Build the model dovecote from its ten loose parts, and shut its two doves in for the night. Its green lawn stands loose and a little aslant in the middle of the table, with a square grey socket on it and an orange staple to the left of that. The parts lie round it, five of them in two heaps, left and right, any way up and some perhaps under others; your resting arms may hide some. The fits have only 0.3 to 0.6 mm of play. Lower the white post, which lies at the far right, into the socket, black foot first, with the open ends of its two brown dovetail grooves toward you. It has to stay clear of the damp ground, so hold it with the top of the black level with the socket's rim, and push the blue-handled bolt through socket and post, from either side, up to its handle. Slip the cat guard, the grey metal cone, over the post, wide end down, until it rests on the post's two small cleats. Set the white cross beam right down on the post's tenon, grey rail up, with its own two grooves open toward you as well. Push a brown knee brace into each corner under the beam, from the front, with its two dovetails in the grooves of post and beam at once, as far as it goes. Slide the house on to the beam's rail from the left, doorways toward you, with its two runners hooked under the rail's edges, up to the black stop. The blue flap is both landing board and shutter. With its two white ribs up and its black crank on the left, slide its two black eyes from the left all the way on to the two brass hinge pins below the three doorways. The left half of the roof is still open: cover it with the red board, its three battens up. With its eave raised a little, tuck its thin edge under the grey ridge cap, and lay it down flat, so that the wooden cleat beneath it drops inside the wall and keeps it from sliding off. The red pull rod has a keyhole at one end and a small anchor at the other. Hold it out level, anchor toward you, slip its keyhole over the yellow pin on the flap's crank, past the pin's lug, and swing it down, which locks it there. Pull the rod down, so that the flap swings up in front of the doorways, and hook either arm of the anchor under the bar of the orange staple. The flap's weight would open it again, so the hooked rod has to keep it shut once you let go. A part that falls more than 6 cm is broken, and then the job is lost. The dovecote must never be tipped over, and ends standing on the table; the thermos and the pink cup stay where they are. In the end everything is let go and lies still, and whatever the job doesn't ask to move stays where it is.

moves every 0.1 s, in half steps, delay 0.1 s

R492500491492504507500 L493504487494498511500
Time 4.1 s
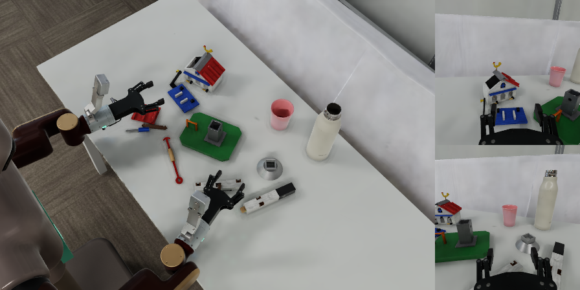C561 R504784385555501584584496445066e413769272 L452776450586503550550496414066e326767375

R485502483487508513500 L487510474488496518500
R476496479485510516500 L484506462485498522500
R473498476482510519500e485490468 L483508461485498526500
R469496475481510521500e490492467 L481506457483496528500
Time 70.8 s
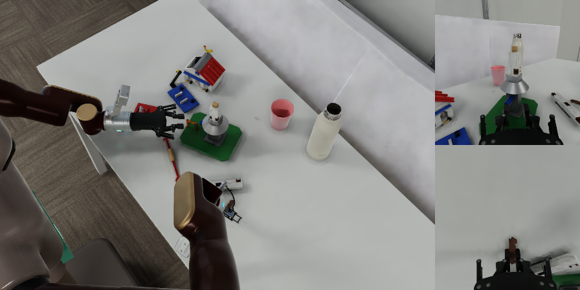C561 R500802369520594526420501559011e492700283 L471779426600500498498501400025e333745429

R498496499500500500511
R498496499
R500496500
R503496500
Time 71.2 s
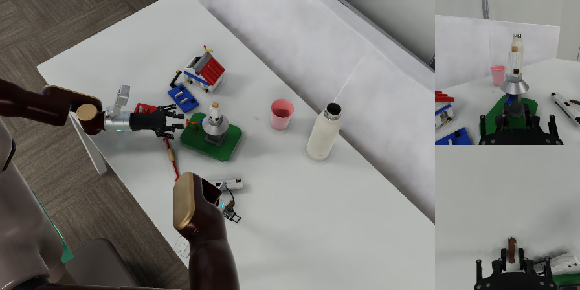C561 R499802369520594526420500559022e492700283 L471779426600500498498501400025e333745429

R503498500
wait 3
R500486497 L511492476501498508515
R495474493 L524484453499496517515
R495468491 L531476432499498520509
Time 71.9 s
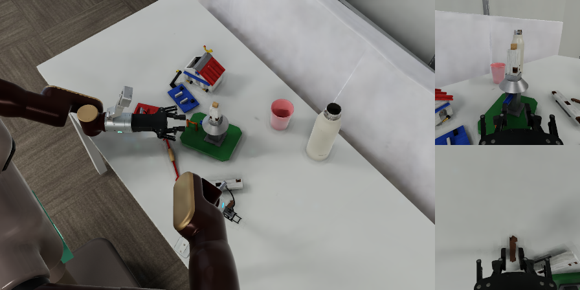C561 R499800367520594526420501560022e492699282 L473779422600507500500501400038e334745429

R499468489 L531482432499496520500
R500476490 L523486445500498513500
R512484479 L523496445499498514500
R525488466 L528510443499496520500
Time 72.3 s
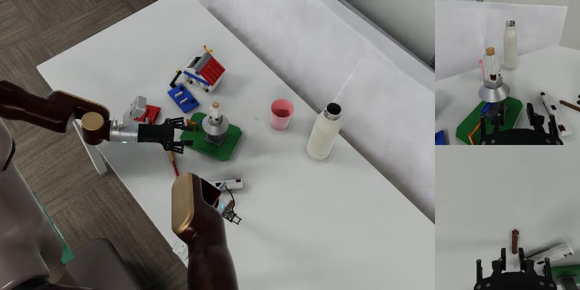C561 R500795364520594526419500559022e491696277 L478778412598522504504501400039e339747429

R529490464 L527504440498498516500
R526496464 L525514446498498516500
R526500464 L526528444499498517500
R525502466 L525528446498498516500e543536465
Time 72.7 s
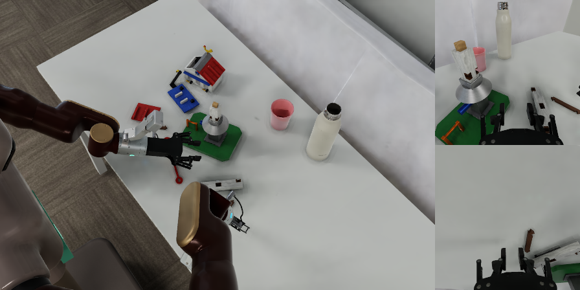C561 R506794357520594527419500559022e490695270 L484782400594534505505501400039e347752425

R515500481 L522534453498496516500e538534461
R505500494 L520536462499496514500
L516534467500498513500
L510526477501498508500
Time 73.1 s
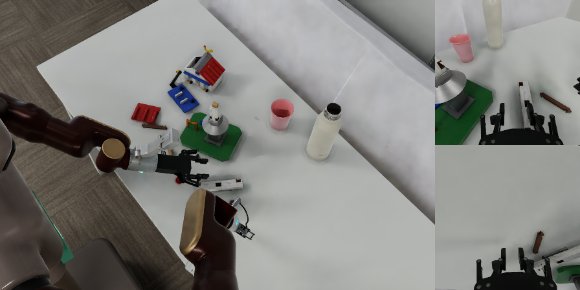C561 R507794355520594526420500560022e490695268 L488789391590544507507501400039e355757419

L509522482501498506500
L507522485501498506500
L506518487499498504500
L505514491499500504500
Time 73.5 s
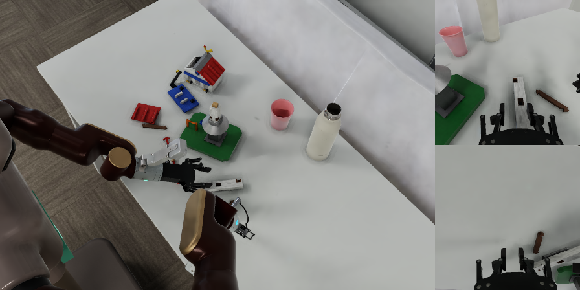C561 R507794355520594526420501560022e490695268 L490792388588547508509501400039e358759416

L505514491501500506500
L505514491
L503512490500498503500
L503514492499498504500
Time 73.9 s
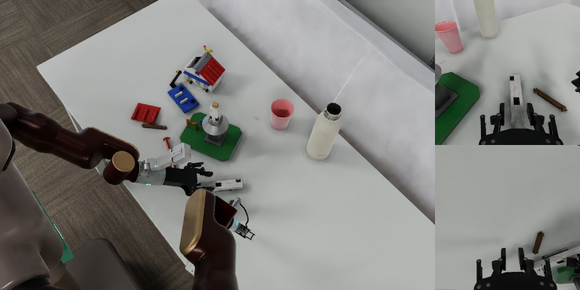C561 R507794355520594526420501559022e490695268 L491794386587549509509502400039e360760414

L501510493
L498506499
hold
hold
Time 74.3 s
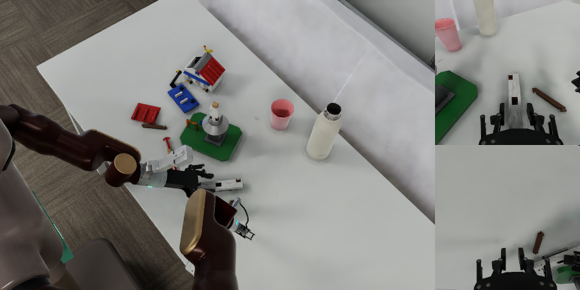C561 R507794355520594526420501559022e490695268 L491795385586550509509501400039e362760413

hold
L506510502
L515518504
L513510500
L512506502
L514508501
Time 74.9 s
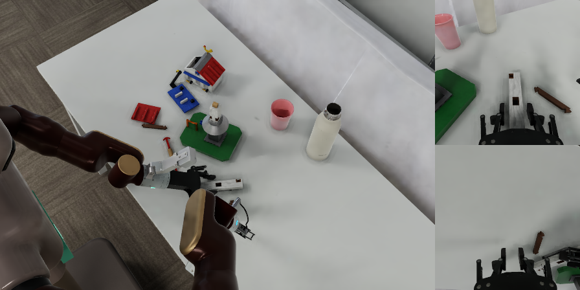C561 R507794355520594526420501559022e490695268 L493798386586551509510501400039e363760412

L514508501
L512506502
L514504501
L514504501
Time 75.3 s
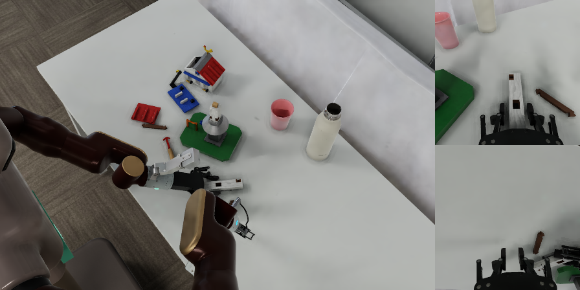C561 R507794355520594526420501559022e490695268 L495801386586551509510501400039e365760412

L510502500
L507500501500500500493
L504500501500500500493
L503500500500500500491
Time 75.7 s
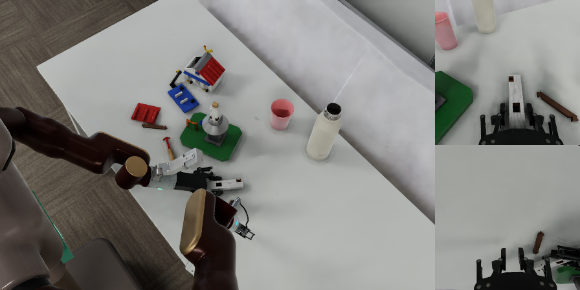C561 R507794355520594526420501559022e490695268 L497801386586551509510501400034e366760411

L503500500500500500495
L502498501501500498468
L502498501501500498471
L500500500500500500476
